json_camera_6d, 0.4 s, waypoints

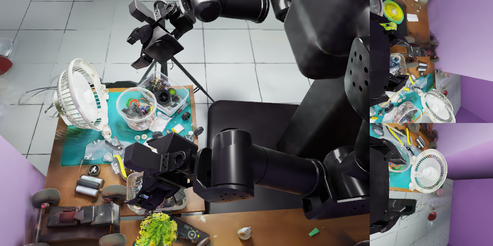R -186 -217 949, -79 45 41, -22 -84 50, 105. L -135 159 731, -74 31 59, 6 -85 52, 82. Camera 889, 0 -53 -85
{"right": {"position": [-0.186, -0.217, 0.949], "rotation": [-0.568, -0.308, -0.763, -0.221, -0.836, 0.502], "gripper": 0.105}, "left": {"position": [-0.135, 0.159, 0.731], "rotation": [-0.667, -0.421, -0.615, 0.060, -0.852, 0.519], "gripper": 0.082}}

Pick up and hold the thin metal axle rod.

{"right": {"position": [-0.186, -0.217, 0.949], "rotation": [-0.568, -0.308, -0.763, -0.221, -0.836, 0.502], "gripper": 0.105}, "left": {"position": [-0.104, 0.114, 0.760], "rotation": [-0.760, -0.350, -0.547, 0.051, -0.872, 0.487], "gripper": 0.061}}
